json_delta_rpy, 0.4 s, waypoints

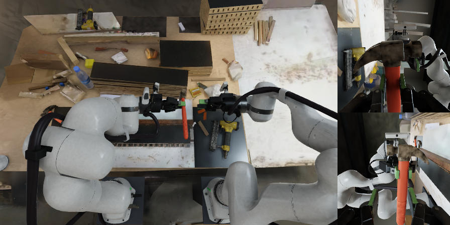R 414 -151 268, 1 100 1, 0 1 -100, 57. L 419 -66 242, 5 -99 -10, 5 -10 99, 28. Camera 53 12 1137, 34 -1 -94, 0 -100 1

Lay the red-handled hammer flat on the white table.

{"right": {"position": {"x": -0.2, "y": 0.0, "z": 0.3}, "rotation": {"roll": 0.1, "pitch": 0.0, "yaw": 0.0}, "grip": 0.64}, "left": {"position": {"x": 27.1, "y": -44.9, "z": 26.4}, "rotation": {"roll": -6.1, "pitch": -3.1, "yaw": -3.0}, "grip": 0.00}}
